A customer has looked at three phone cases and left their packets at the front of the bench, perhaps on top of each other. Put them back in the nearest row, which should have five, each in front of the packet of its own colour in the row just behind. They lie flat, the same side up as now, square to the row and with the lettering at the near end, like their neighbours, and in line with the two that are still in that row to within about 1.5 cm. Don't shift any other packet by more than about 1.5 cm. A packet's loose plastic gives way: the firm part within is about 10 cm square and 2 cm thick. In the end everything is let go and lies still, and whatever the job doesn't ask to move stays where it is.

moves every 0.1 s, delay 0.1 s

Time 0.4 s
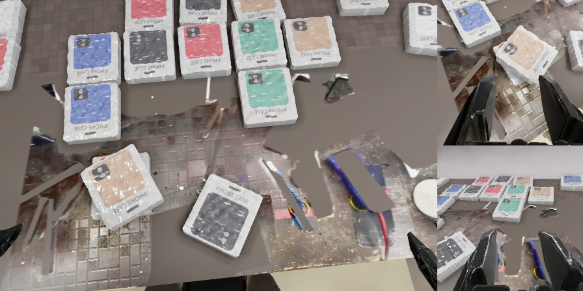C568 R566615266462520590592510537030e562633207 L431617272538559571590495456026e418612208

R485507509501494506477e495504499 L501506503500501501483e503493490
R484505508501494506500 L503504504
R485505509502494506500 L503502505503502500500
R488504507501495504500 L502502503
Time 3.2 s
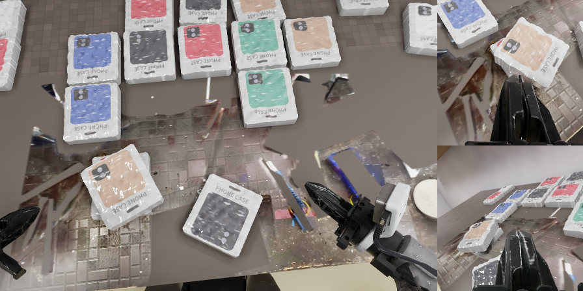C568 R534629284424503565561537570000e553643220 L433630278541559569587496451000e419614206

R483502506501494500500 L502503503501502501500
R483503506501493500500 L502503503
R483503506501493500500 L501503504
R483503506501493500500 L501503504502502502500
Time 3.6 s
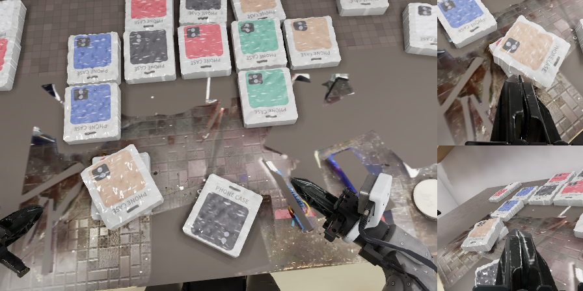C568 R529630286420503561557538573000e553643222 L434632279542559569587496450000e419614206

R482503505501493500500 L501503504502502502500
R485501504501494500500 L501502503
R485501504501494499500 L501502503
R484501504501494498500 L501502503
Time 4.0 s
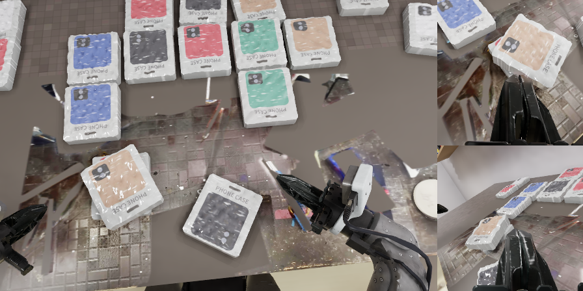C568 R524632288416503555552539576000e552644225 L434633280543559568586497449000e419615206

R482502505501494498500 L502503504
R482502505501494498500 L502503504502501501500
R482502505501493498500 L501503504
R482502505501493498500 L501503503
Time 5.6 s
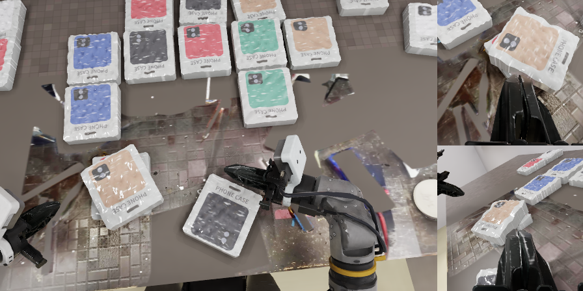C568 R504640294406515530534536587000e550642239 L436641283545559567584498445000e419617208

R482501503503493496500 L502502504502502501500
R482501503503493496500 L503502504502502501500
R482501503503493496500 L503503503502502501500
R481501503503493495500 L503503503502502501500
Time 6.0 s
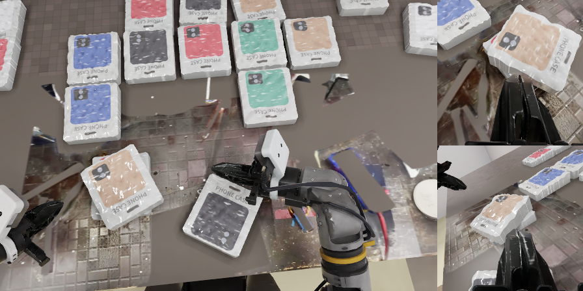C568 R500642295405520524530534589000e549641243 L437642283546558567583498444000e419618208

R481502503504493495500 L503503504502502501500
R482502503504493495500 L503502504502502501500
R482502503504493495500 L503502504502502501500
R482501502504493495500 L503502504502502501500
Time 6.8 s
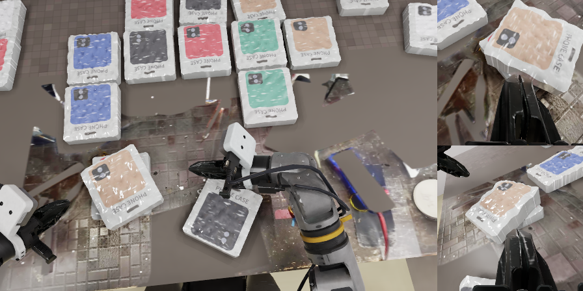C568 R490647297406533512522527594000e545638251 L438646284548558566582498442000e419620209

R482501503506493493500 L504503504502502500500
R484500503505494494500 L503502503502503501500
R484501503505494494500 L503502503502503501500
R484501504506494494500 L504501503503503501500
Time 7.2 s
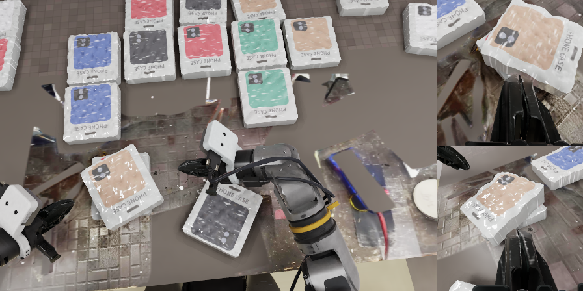C568 R485649298409540507517523596000e542636255 L438648285549557566581498441000e419621210

R484501504507494493500 L504502504502502500500
R485500504506494494500 L504502503502502500500
R486499503506495495500 L504501503502502501500
R487499503506495495500 L504500503503502501500
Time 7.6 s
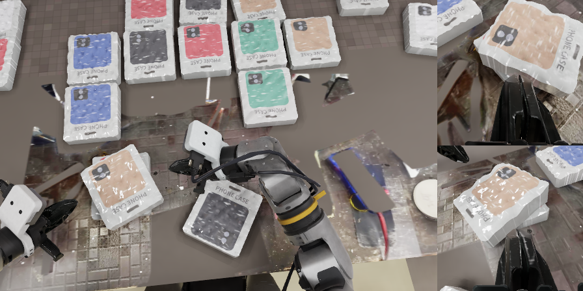C568 R481651299412547504514518597000e540634258 L439650286550557565580498440000e419621210

R488498503506496495500 L504500503503503501500
R488497504506496496500 L503499503503502500500
R489496504506496496500 L503499503
R490496504506496497500 L503499503
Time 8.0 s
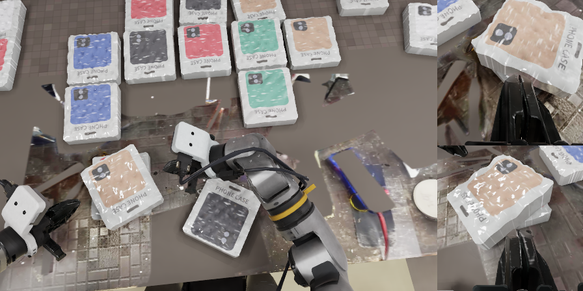C568 R479654300415553502511514598000e538632260 L440652286551556565579499439000e420622210

R490495504505496497500 L503499503502502501500
R490495503505497498500 L503498503502502501500
R490494503505497498500 L503498503502502501500
R492493503505497499500 L503497503502502501500
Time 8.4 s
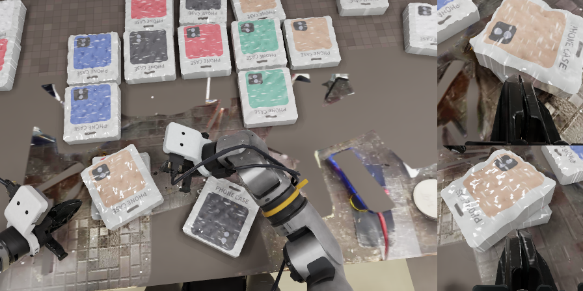C568 R477655300418557501509511599000e536631262 L440653286552556565579498439000e420623211

R493492503505497499500 L503497502502502501500
R492493503505497499500 L503497502502502501500
R491493503505497498500 L503497503503502500500
R491494504505497498500 L503497503502502500500
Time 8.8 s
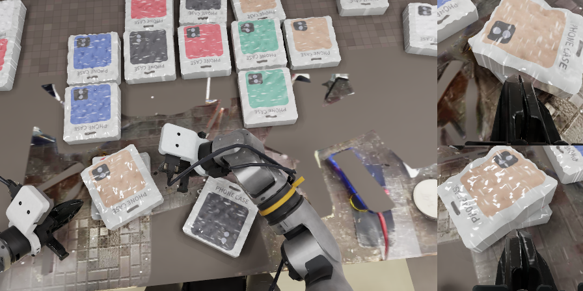C568 R476656301420560500507509599000e535630262 L440653286552556564579498438000e420623211

R491494504505497498500 L503497503502502500500
R491494504505497498500 L503498502502502501500
R491493503506497498500 L503498503502502501500
R491493503506497498500 L503498503503502501500
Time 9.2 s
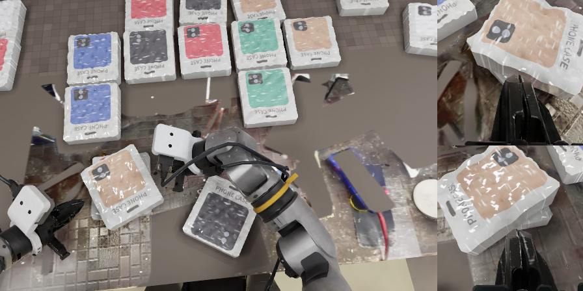C568 R474657301422563500506507600000e533629263 L441654286553556564578498438000e420623211

R491493503505497499500 L503497503503502500500
R492492503505497500500 L503496502502502500500
R493491503504498501500 L503496502
R494490503504498501500 L503496502
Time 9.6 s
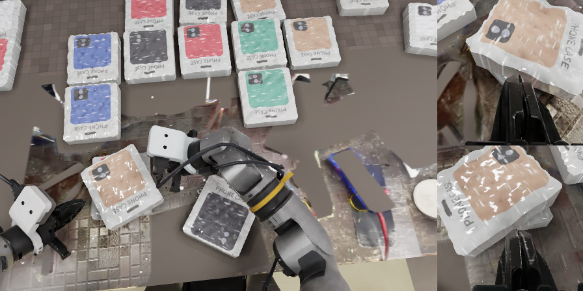C568 R473658301424565500504505600000e532628264 L441654287553555564578498437000e420624212

R494490502503498501500 L502496502
R494490502503498501500 L502496502
R494490502503498501500 L502497501
R496492501503499501500 L501498501
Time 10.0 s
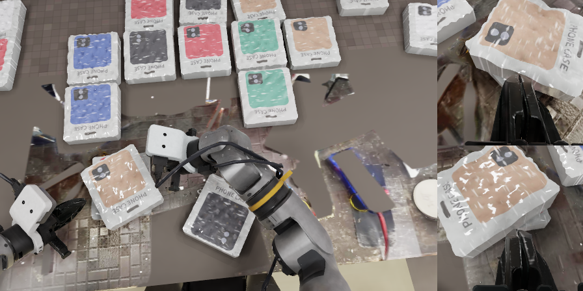C568 R472656302424565501503503600000e532628264 L441654287554555564577499436000e420624212

R498495501
R499497501
R500500501
hold
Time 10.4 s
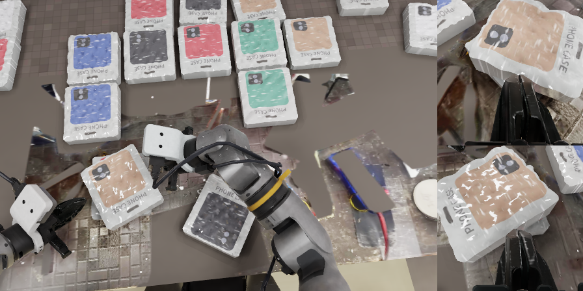C568 R472655302423564501503501600000e531628264 L441653287554555564577499436000e420624212

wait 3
R500505500 L500506501
R500511500 L501512501
R500517500 L501517500
R500515499 L501515499
R500515499 L501514500
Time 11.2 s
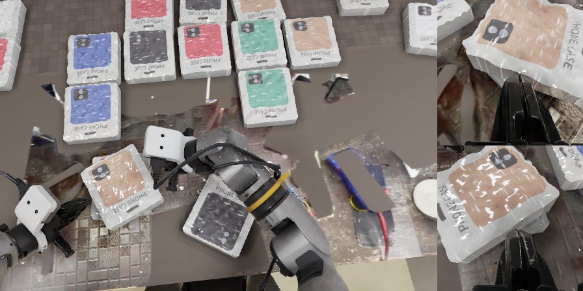C568 R472658303423564502503501600000e531628264 L442657287554555564577500436000e420625212

R499515499 L502514501
R499516498 L502515501
R497511496 L505511502
R494507495 L507507503
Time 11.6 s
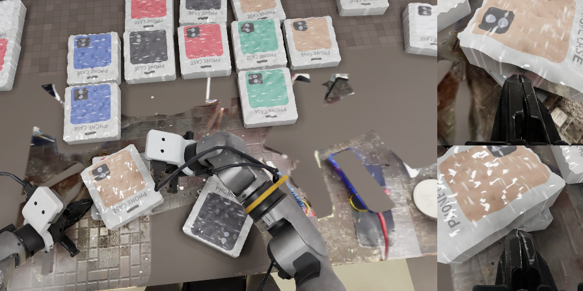C568 R471663303423564502504501600000e530629263 L443661288554555564577500436000e421628213

R493505494 L508505503
R494504494 L509503502
R495503494 L509502502
R495502494 L508501501
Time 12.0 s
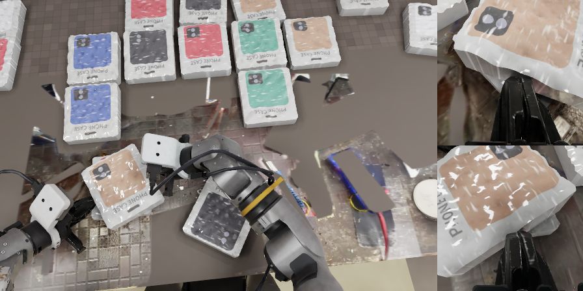C568 R469663302424564503504500600000e529630263 L444662290553555564577500436000e421629215

R494500493 L508499501
R493498492 L509497501
R493489492 L508488501
R493481492499497502500 L507480500
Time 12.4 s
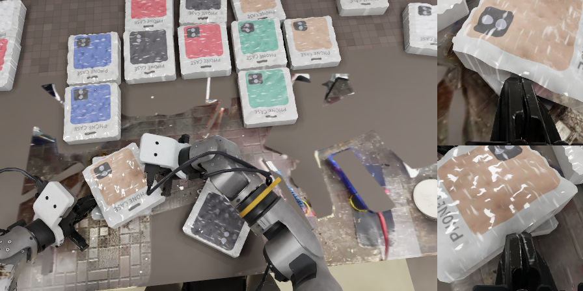C568 R469663302425566505506500600000e528630263 L445661290551557564578500437000e421628215

R493483493499497502500 L507482500502502498500
R493490492498497502500 L507489500502502498500
R493496492498497502500 L507495500501502498500
R493497493499496502500 L506496500501502497500
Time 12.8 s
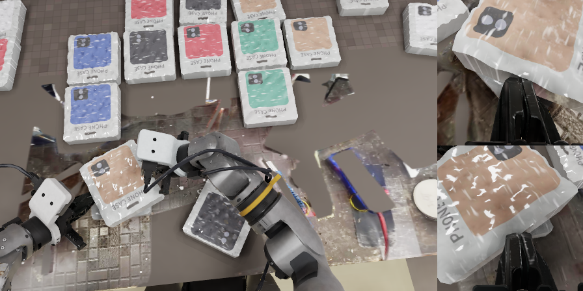C568 R469659302425566505507500600000e529629263 L445658290551557564578501437000e420627215

R493497493499496503500 L506496500501502497500
R493497493499496503500 L506496500502502498500
R493497493499497502500 L506496500502502498500
R494497493499497502500 L505496500
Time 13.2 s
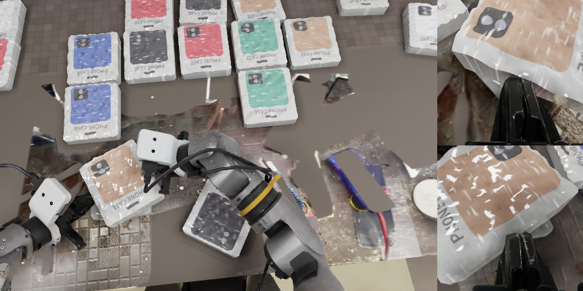C568 R469659302425566505506500600000e529629263 L445658290551557564578500437000e420627215

R494497493499497502500 L505496500
R500498493499498502500 L511497501501503498500
R506498494499499501500 L517497501501504498500
R506498493 L517498501500504499500
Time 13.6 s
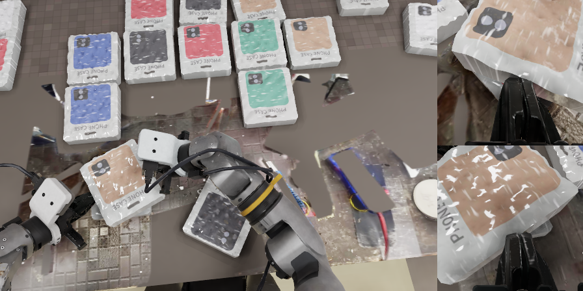C568 R470659302425566505507500600000e530629263 L446657291552556564577501437000e420627216

R507499493498500501500 L518498501500504499500
R508499493498500501500 L520498501500504499500
R510499493499501501500 L522499501500505499500
R511499493499501500500 L522499500500505499500
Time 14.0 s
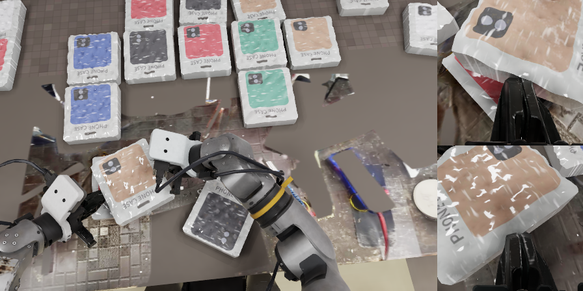C568 R476659302426567508511500599000e534630262 L452657292554557562575501434000e420628218

R509498493 L520499500500505499500
R508498494499500501500 L520498500500505499500
R509499494498500501500 L521499500500505499500
R511499494498500501500 L523499500500505498500
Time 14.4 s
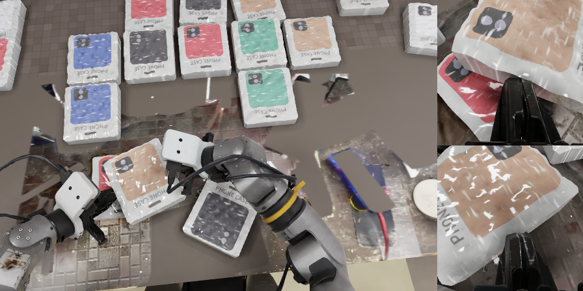C568 R481659302427568511514500599000e537631261 L456657292555558560573501432000e420629221

R511499494499500501500 L523499500500505498500
R510499494499500501500 L523499499500505498500
R510499494499500501500 L522499499500505498500
R510498494498500501500 L523499499499506498500
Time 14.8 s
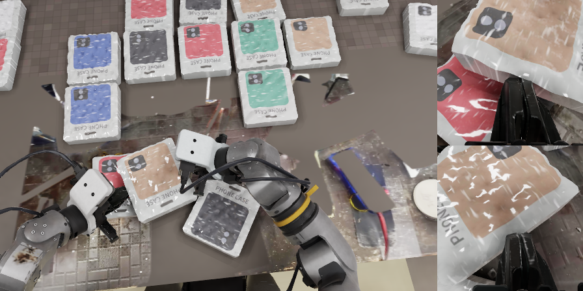C568 R487659302428569513518500598000e541632259 L462657293557558558571502429000e421630224

R511498494498501501500 L524499499499506498500
R511499494498501501500 L524499499499505498500
R510499494499500501500 L523500498499505498500
R510499495499500501500 L523500498499505498500
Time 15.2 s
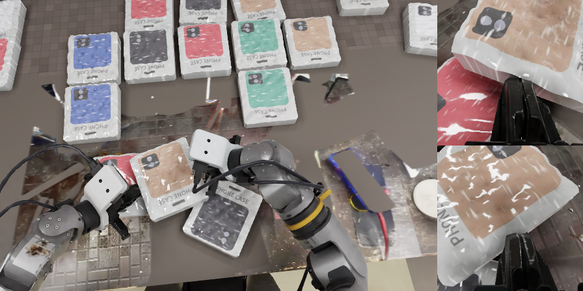C568 R494659302430570516522500598000e545632257 L468657294559559555567501426000e422631229

R510498495499500501500 L523500498500506498500
R511499495498501501500 L524499498500506498500
R511499495499501501500 L524499498500506498500
R510499495499501501500 L524499498499505498500
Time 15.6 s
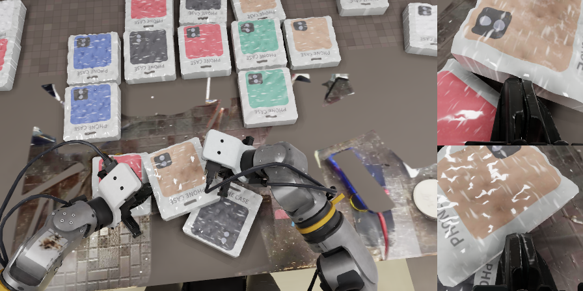C568 R499659302432571518526500597000e549632256 L473658295561559552564501423000e423633233

R510498495 L524499498499505498500
R511498496499500501500 L524499498499506498500
R511499495498500501500 L524499497499506498500
R511499496499501501500 L524500498499506498500
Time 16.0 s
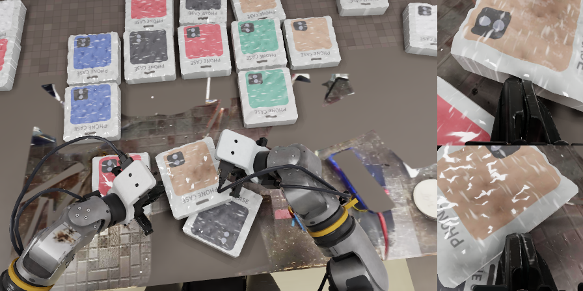C568 R505659302434572520529500596000e552632254 L479658295563560550561501421000e426635237

R510499496 L524500498499506498500
R510499496499501501500 L524499498500506498500
R511498496499501501500 L524499498500506499500
R512498496499501501500 L524499498500506499500
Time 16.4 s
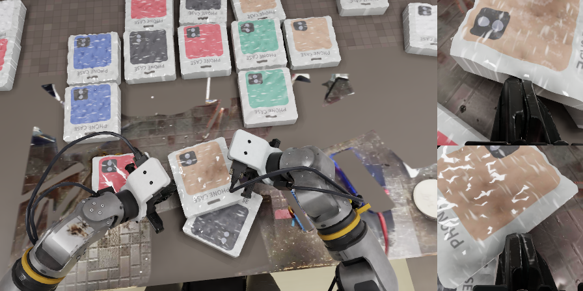C568 R510659302435573522532500595000e555632252 L484658296564561547559501419000e428636241

R512499497499501501500 L524499498499506499500
R510499497499501501500 L523500498499505498500
R511499497 L524500499499505498500
R512499497499501501500 L524499499500506498500
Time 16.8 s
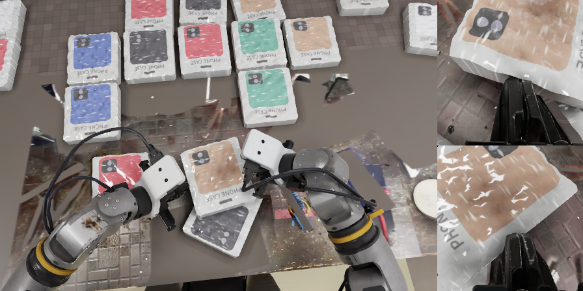C568 R516659301437574524536500593000e557631250 L490658296565561544556501417000e431637245

R512498497499501502500 L525499499500506499500
R512499497499501502500 L524499498500506499500
R511499497499501501500 L524499498499506499500
R511499497 L524499498499506499500
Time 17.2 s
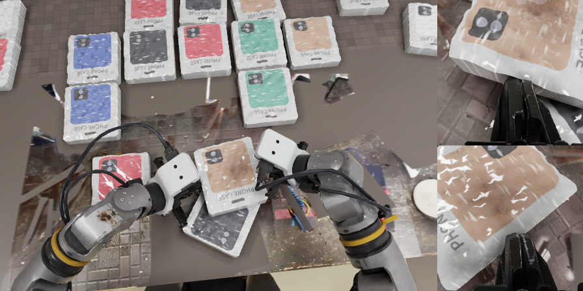C568 R522659301439575526540500592000e560630248 L496658297567562541552501414000e435638250

R512499497499501501500 L525499498500506499500
R512499497499501502500 L525498498500506498500
R512498498499501501500 L525498499500506498500
R511498498499501501500 L525498498500506498500
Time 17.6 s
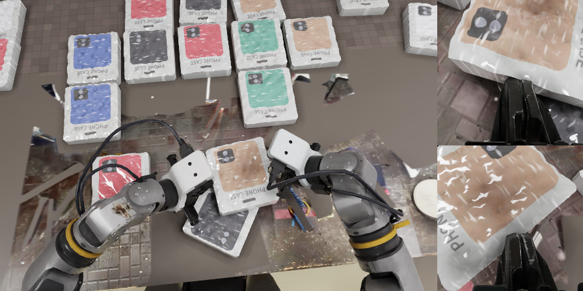C568 R528659301441576528544500590000e562629246 L502659298568563538548501412000e439638254

R511499497499501501500 L525498498500506499500
R512499497499501502500 L525497498500506499500
R513499498499501502500 L526497498500506499500
R513499498499501501500 L526497498500506498500
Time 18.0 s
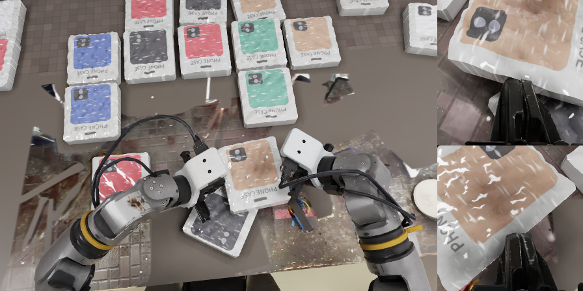C568 R534659301443577530547500588000e564628245 L507659298569564535545500411000e443638257

R512499498499501501500 L525497498500506498500
R512499497499501501500 L526496498501506498500
R513499497499502501500 L526496498501506499500
R514499498 L527495498501507499500
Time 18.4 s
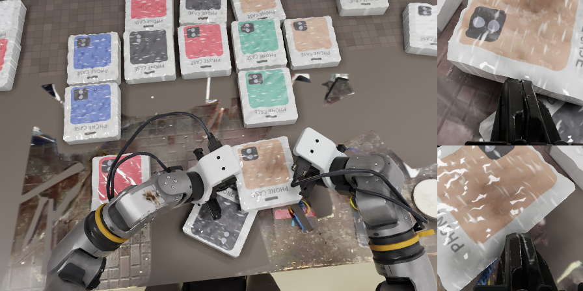C568 R539659301446578532550500586000e565627243 L513660299569565532542500409000e447638260

R514499498499501501500 L527495498501507498500
R514500498499502501500 L527495497501507498500
R514501497 L527496497501506498500
R514501498499502501500 L527496497501506498500
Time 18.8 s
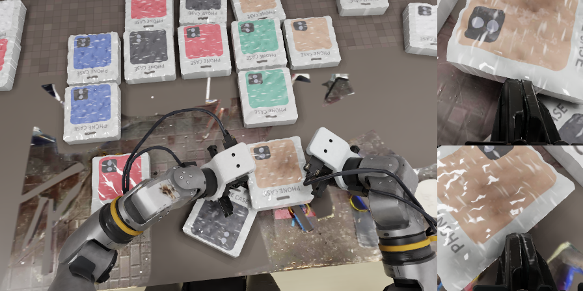C568 R545659301447578533553500585000e567626242 L518660300570565529539499408000e452636263

R515502498499502501500 L527497498501507498500
R515502498499502501500 L527497498502507498500
R514502498499502501500 L527497497502507498500
R514502498499502501500 L527497497502507498500
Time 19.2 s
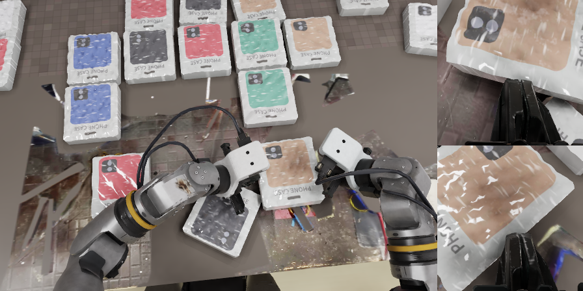C568 R550660301449579534556500583000e568626241 L523661300571566526536499407000e456635264

R515503498499502501500 L527497497502507498500
R515503498499502500500 L528497497502507498500
R516503498499502500500 L528497497502507498500
R515503498 L527497496502507498500
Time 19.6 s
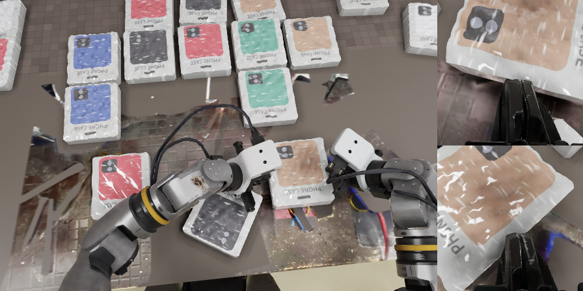C568 R556662301451580536560501580000e568625241 L529663301571566523532499405000e461634266

R515504497499502500500 L527497496502507498500
R516504498 L528496496502507498500
R516504498499502500500 L529496496502507498500
R517504498499502500500 L529497496502507498500
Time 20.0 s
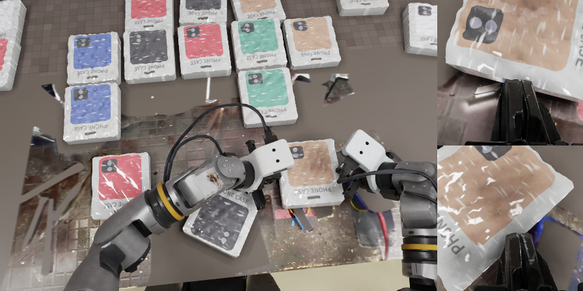C568 R560663301453580536562501579000e569624241 L534665302571567520529498404000e465633267

R512502499 L524495496503507498500
R508505499499501500500 L520497496503506498500
R505509499 L517501495503505498500
R504511498 L514503495502505498500
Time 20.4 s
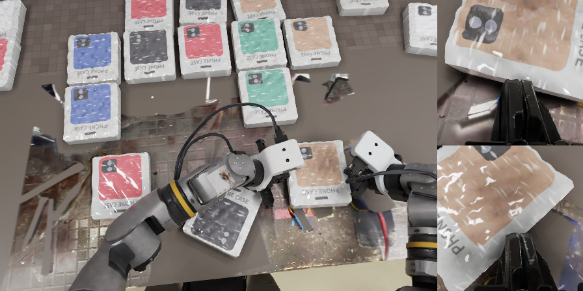C568 R565665301454581537564501577000e568624241 L538667302572567518526498403000e469631267

R503512498 L511504494503504498500
R504510497 L507502493502504499500
R507508497 L503500492502504499500
R510506496 L499500491501504500500
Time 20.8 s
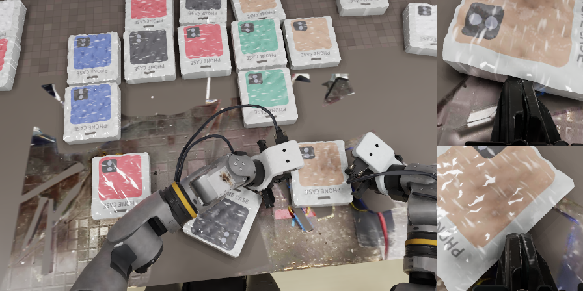C568 R565667302453580538563501577000e568625242 L538668303574565518525499403000e469632267

R513504496 L496499491501503500500
R514492495499504499500 L495486494
R514480494500507499500 L494474497
R508476494503514502500e514491476 L493470498
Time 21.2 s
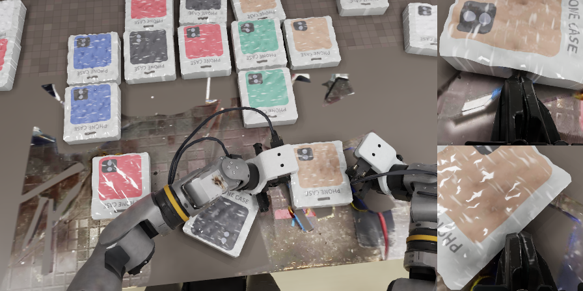C568 R566665301451579537563502578000e568624241 L536665300575564516522499403000e465633267

R502479494505520504500e512497470 L493472499
R496484493506523505500 L493478499
R495483495507523505500 L493480500
R496483495508523503500 L493481500
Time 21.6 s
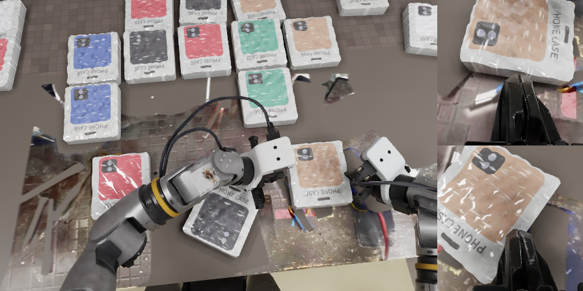C568 R564661298455574550577503564000e570625233 L533657300575564516522499402000e463631269

R499484495508524502500 L492481501
R500485494508524501500 L492481501
R501486493508524500500 L492481501
R505491493504516499500 L496487500
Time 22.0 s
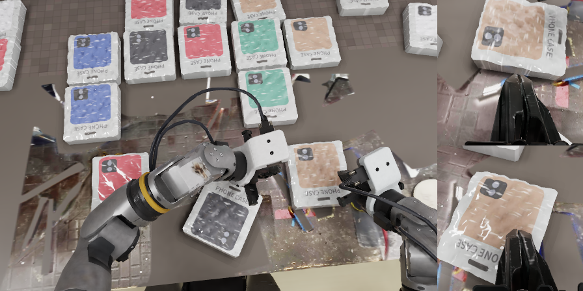C568 R558656297465565568590504542000e567631226 L530652300575564516522499402000e460629270

R510497494501509497500 L499493500
R513502496498504496500 L501497500
R511504496498503497500 L501498501
R510504496498503497500 L501498502
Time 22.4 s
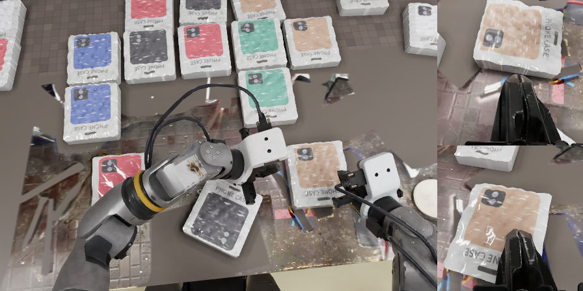C568 R557654296471562573594503535000e565634224 L529650300575564516522498402000e460628270

R510504496498503497500 L501498502
R508503497498502498500
R505502498
R503502499
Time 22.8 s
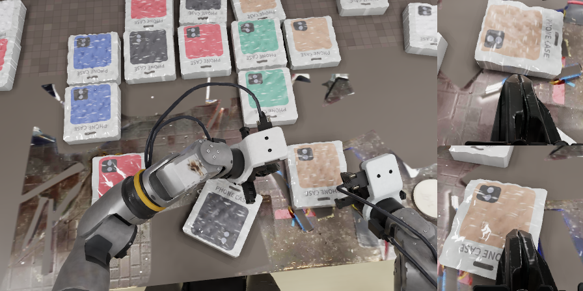C568 R559655295473563573594502533000e565634223 L529649300575564516522499402000e460628271

R501501499
hold
hold
hold
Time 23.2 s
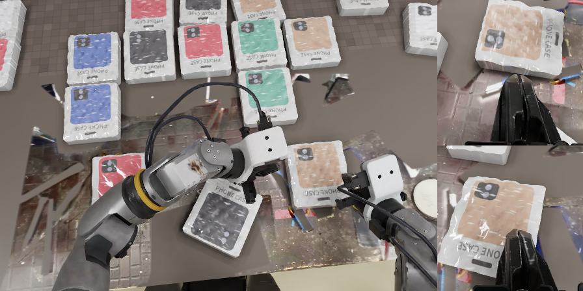C568 R560655295474564572594502533000e564635223 L529649300575564516522499402000e460627271

hold
R496503498503506500540
R492506496505513501540
R492505496505512501540
R492503497506513500534
R491505496507514500521
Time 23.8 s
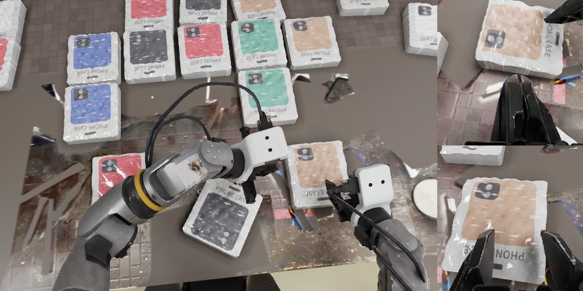C568 R557657293483560578598502520048e558639220 L529649300575564516522499402000e460627271

R489505496506512500510
R490504497506512499500
R488505497507513499500
R487505496506512500500
